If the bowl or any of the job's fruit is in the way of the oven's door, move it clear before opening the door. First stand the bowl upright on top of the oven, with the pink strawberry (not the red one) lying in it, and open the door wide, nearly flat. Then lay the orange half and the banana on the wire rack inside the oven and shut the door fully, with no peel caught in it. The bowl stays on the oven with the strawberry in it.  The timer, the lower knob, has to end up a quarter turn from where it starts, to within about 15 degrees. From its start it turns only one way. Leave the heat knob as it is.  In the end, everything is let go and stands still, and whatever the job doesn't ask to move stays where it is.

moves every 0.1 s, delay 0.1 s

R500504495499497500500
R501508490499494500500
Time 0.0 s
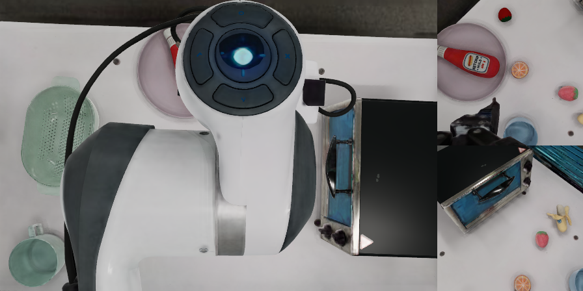C587 R508653267507600506570499429083e504577142

R501520476497486499500
R502529463496479498500
R504542448496470498500
R506550437495464498500
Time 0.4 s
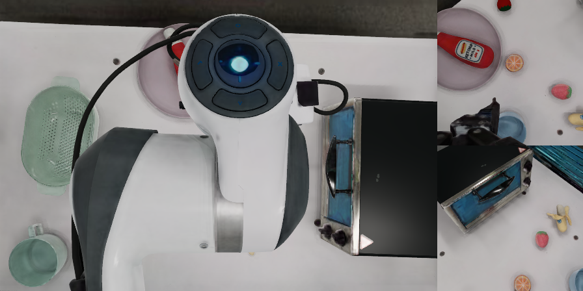C587 R508660263507600502579496438083e504577140

R511558435495461497500
R515564438495459497500
R519571449495459498500
R520576458495459499500
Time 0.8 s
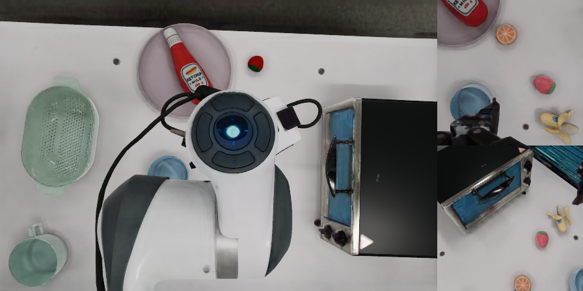C587 R510678247508600498596491473083e504575132

R521579469494459499500
R521580476494459500500
R520582483493460500500
R519584489492460501500
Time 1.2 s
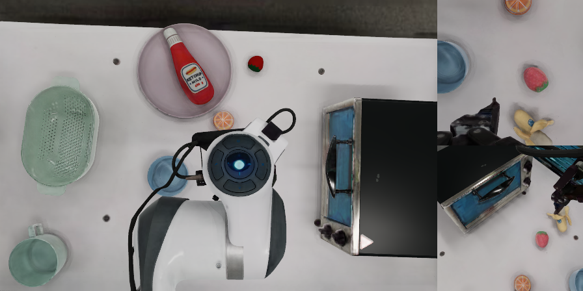C587 R515702236509599495599492514083e505575133

R519585492492461501500
R519584495492462501500
R518577496493466500500
R517569497494470500500
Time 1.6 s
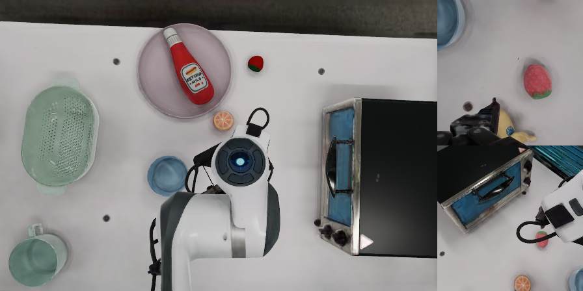C587 R520727233510599490586496550083e506579147

R514557498496477500500
R512546500497482500500
R511531502498488500500
R509520503499492500500
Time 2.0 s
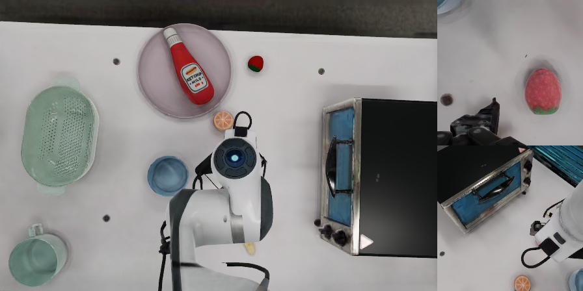C587 R522746230512599487574500568083e506584161

R508509506500495499500
R508502507501496499500
R508499507501497499500
R507498506
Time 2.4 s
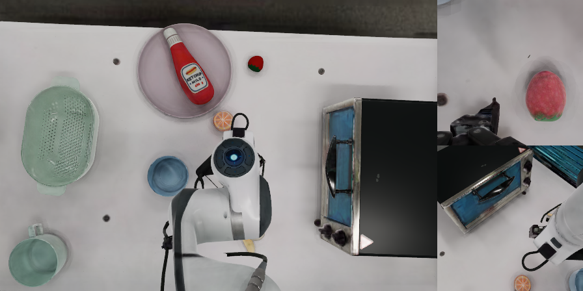C587 R522750230512598487571501570083e506586164

R507499505
R507499505
R506499504
R505500503
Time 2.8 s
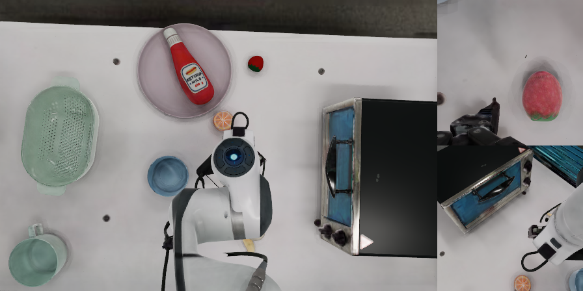C587 R523749231513598487570500571083e506586164

R503500501
hold
hold
hold
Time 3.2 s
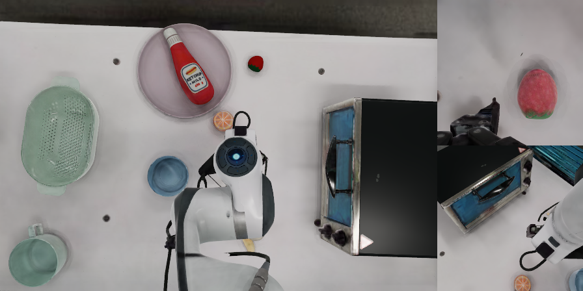C587 R524749232513598488570500572083e507587164

hold
R500509499
R502517499
R504530497500501500500
R506540496
R506537495
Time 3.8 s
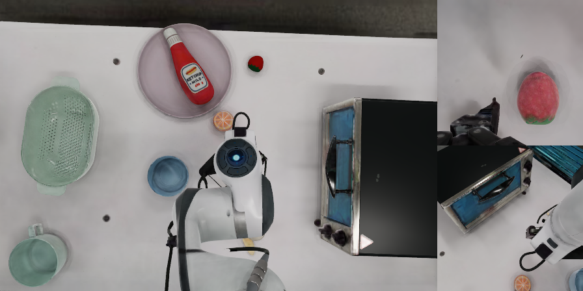C587 R525754231513598488569499572083e507588167

R505530496499503500500
R503517499
R502506502
R501498503501502499460
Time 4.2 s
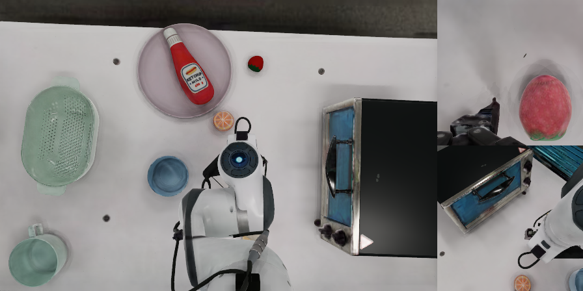C587 R526763230512598487569501572083e508593174

R499494502501502500460
R499494500501502500460
R499495499501502500460
R499495498500502500460
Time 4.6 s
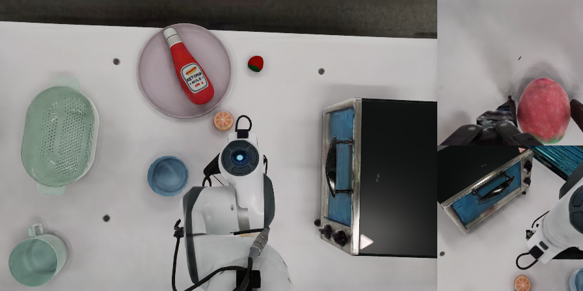C587 R527763231513598488570500572051e508594174

R498496497500502500460
R498496497500502500460
R498496497500502500460
R498496497
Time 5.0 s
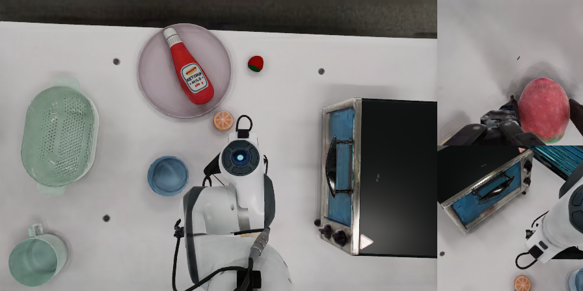C587 R527763231513598488570500571049e508594174

R498496497
R498497497
R498497496
R498498495
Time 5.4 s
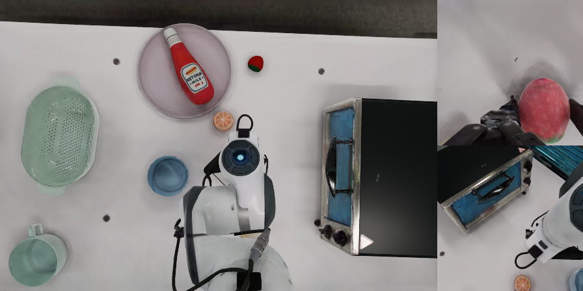C587 R527762232513598488571499571049e508593174

R498499495
R498500497
R498500498
hold
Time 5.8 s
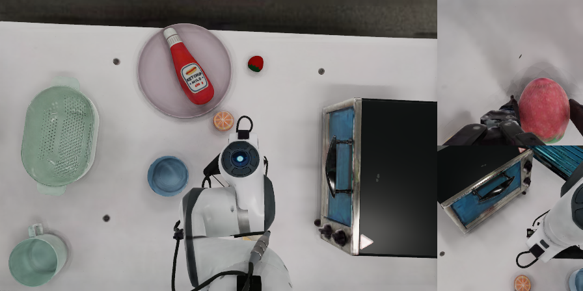C587 R526762230513598488571500571049e508593173

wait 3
R500492501
R500483501
R489462502501502501490
R478444503502504501490
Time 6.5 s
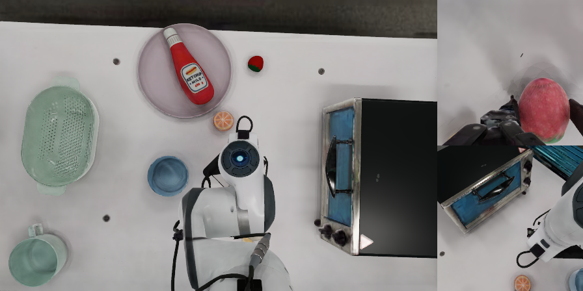C587 R526760230513598487571500570048e508591171

R454437505504507503490
R433438504506510505490
R415453503507512506490
R406468501507513506490
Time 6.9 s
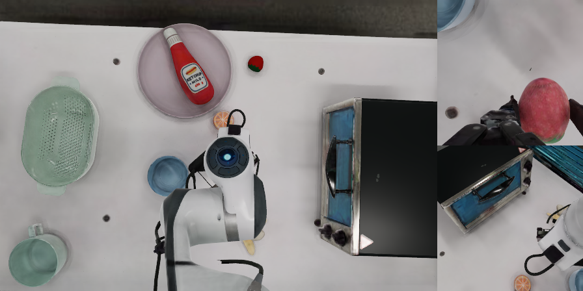C587 R514743233510599490576499565048e505584160

R407487501506513506490
R412499502506512506490
R427508505505511505490
R439512508505509504490
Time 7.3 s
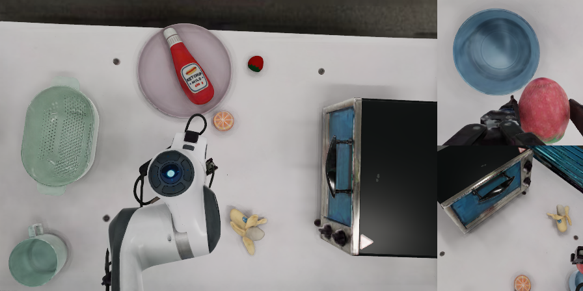C587 R487736232504600495583499555048e500580152

R457512509504507504490
R468513510503505504490
R480513510502504503490
R487512510502503503490
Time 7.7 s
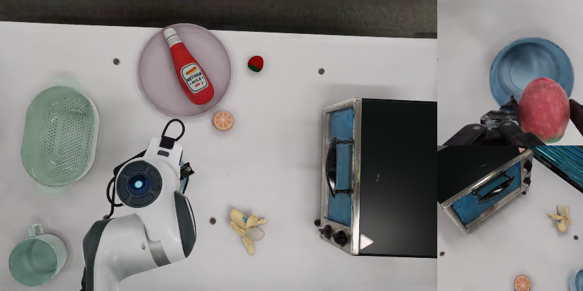C587 R475737232503600499586498550048e498580151

R489511509501502502490
R490510509
R490510508
R490509509
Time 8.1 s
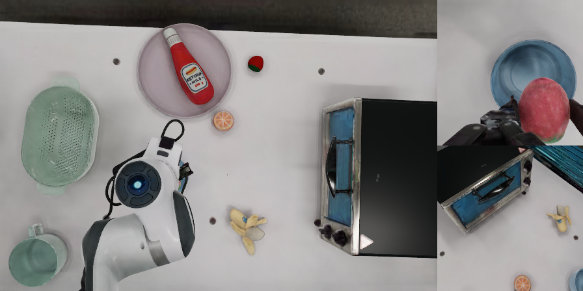C587 R475737233502600499587498549048e497581152

R491509508
R494507507
R498503507
R500500505
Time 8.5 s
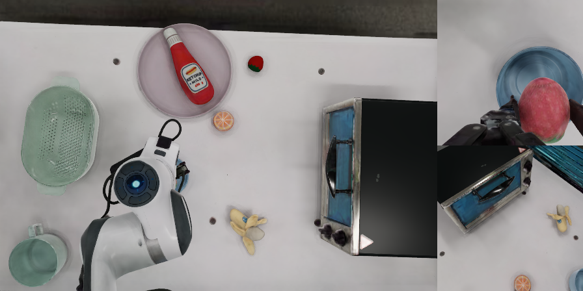C587 R472740233501600499587500549048e497582154

R502498503
R501498501
R501498498
R501498497
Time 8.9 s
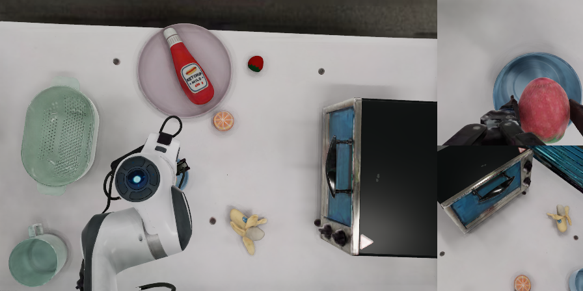C587 R472740235501600500588500548048e496582156

R501498497
R501498497
R501498497
R501498497
R501498497
R501498497
R501505498
R501511499
R502525499
R502540500
R501548503
R501551504
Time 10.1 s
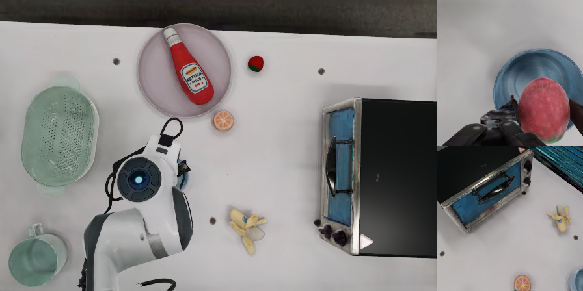C587 R473744234501600499588500548048e496584158

R500543505
R500532507
R500519509
R500510510
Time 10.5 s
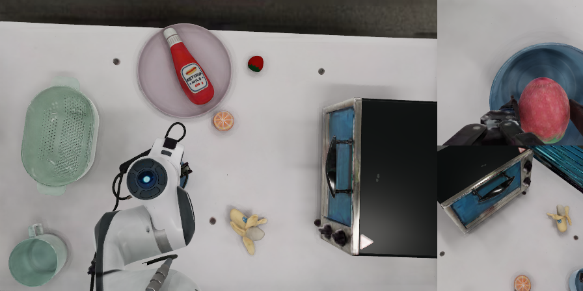C587 R473755232500600498588501547048e495588166

R500506510503498499514
R500505509503498499508
R501505508502498499508
R501506506501499499506
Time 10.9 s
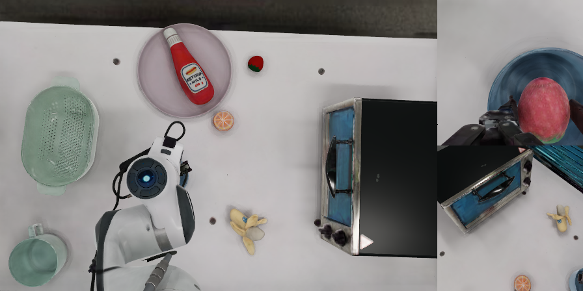C587 R473756234500600499588500548055e494589167

R501497504
R500487503
R506469506500501500469
R514454507500501500469
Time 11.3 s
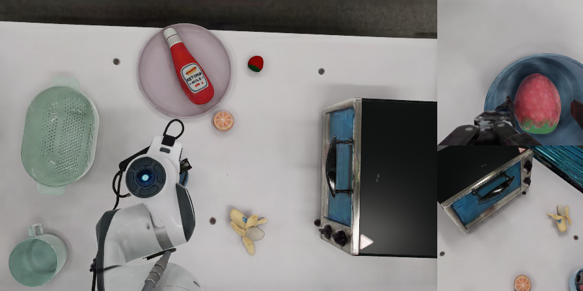C587 R473756236501600500587500549056e495589167

R527457510500501500469
R538465512499500500484
R536478508
R529489505
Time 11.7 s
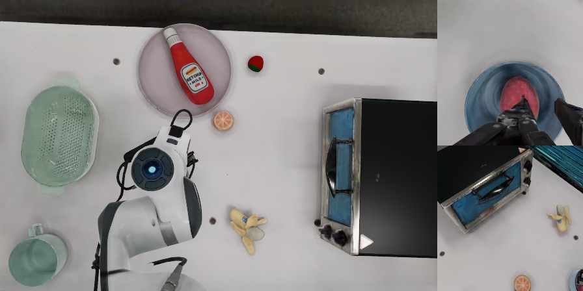C587 R479747241501600502588498547026e497586163

R515494500
R505495496
R500496495498498501500
R500496495498498501500
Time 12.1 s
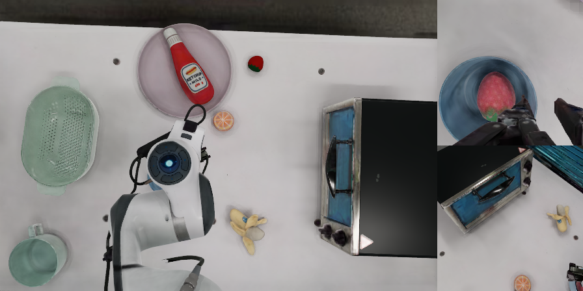C587 R485746243502600502588498547026e499586163

R500496495498498501500
R500496495498498501500
R499496496
R499496497
R499496498
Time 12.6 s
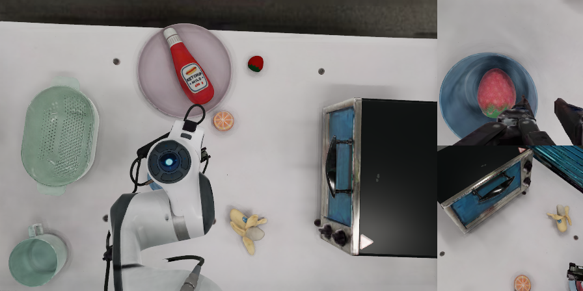C587 R485746242502600500587498549026e499586163

R498496498
R497497498
R497497498
R498498498
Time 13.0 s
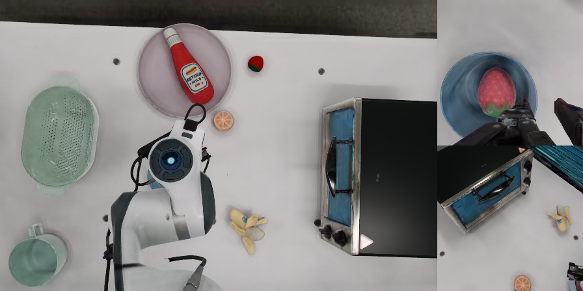C587 R485745242501600500587499549026e499586163

R500499498
R501500498
R501500498
R501501498
R501501498
R501501498
hold
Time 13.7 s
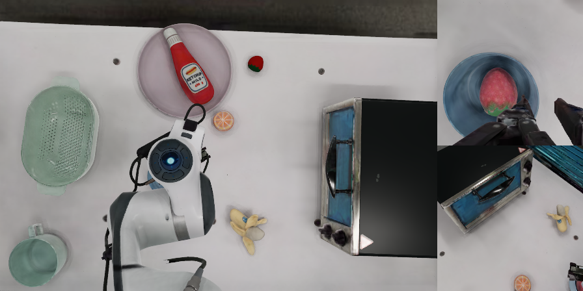C587 R485745242501600500588500548026e499585162

hold
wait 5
R500507501
R500513501
R499524501
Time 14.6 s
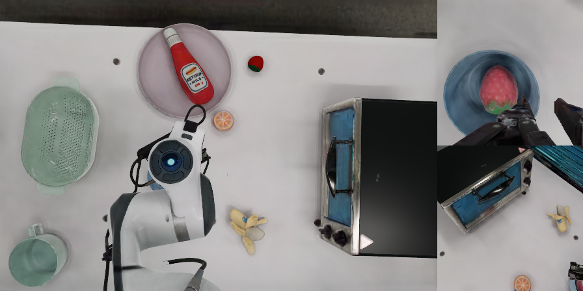C587 R485745241501600499588500548026e499585162

R499534502
R499536503
R500534505
R500526506
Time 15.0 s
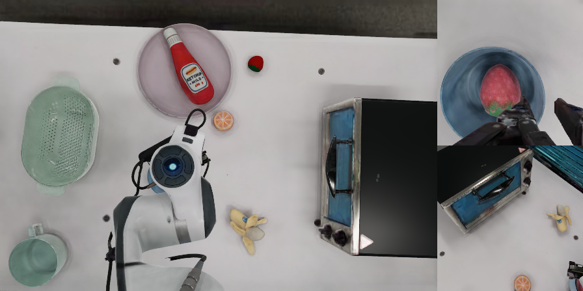C587 R484750240500600500588500548026e499587164

R501518508
R501511509
R501509510
R501507510500500499474
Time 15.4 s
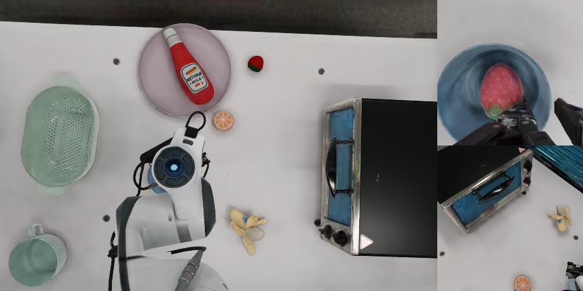C587 R484754239500600500588500548026e499588167

R501505510500500499474
R501506509500500499474
R502507507500500499489
R502508503499500499495
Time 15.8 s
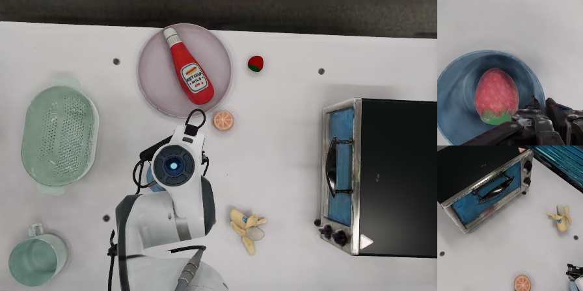C587 R484753241500600501588500548005e499588167

R502509503499500499495
R502509502499500499495
R502509503
R502509502
R502508502
R502508502
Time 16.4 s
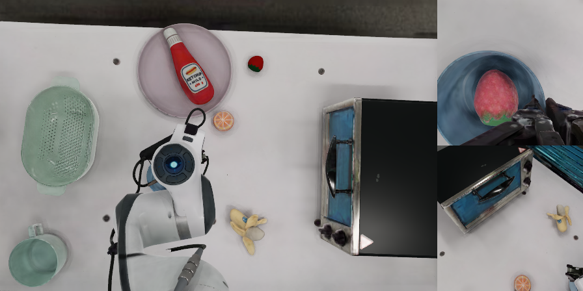C587 R484753241500600500588500548005e499589167

R502508501
R502507501
R502507501
R502507501
R502507501
R502507501
R502507501
R502507501
R502507501
R502500501
R502492501
R510473500499503499495
R517454499499506499495
R539440496500515499495
R556432491501523500495
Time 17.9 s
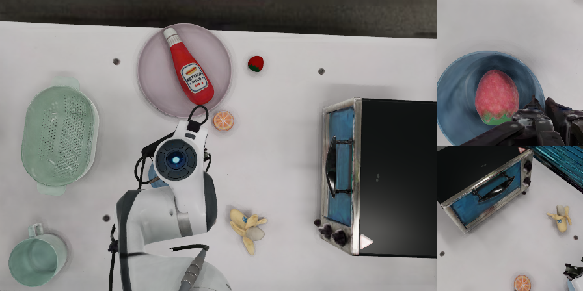C587 R487750242500600499589500546004e500587165

R568431486501529500496
R571433480501531501496
R569437477501532501496
R565440477501533501496
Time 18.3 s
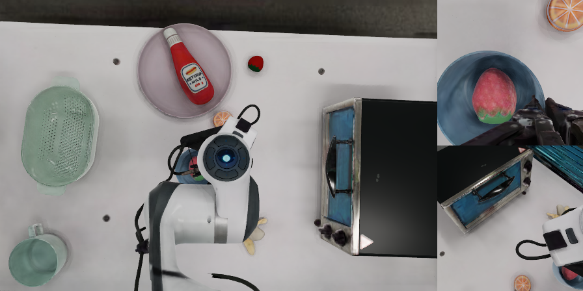C587 R509733243502600499597498523004e505581153

R563442478501533502496
R561443480501533502496
R561442482501532502496
R562441485501532502496
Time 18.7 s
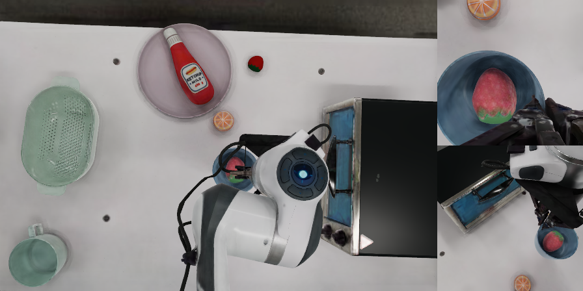C587 R532718238502600499600498491004e509577142

R562441488501532502496
R563441489501533501496
R565445490501533501496
R567448491501534501496
